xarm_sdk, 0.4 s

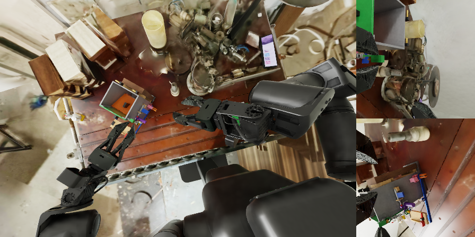R 331 131 264, 39 62 -68, -58 74 33, 51. L 311 326 251, 67 -65 -36, -69 -73 1, 19. Camera 288 136 700, 1 1 -100, -25 -97 -1
right.set_servo_cartesian([331.4, 130.9, 264.5, 154.1, 40.4, -159.1])
right.set_gripper_position(455)
left.set_servo_cartesian([311.0, 326.3, 251.1, 178.0, -69.0, -41.5])
left.set_gripper_position(174)

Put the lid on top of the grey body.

right.set_servo_cartesian([317.3, 30.7, 221.7, 170.9, 24.8, -146.5])
right.set_gripper_position(496)
left.set_servo_cartesian([294.2, 345.1, 262.4, 178.7, -69.2, -41.9])
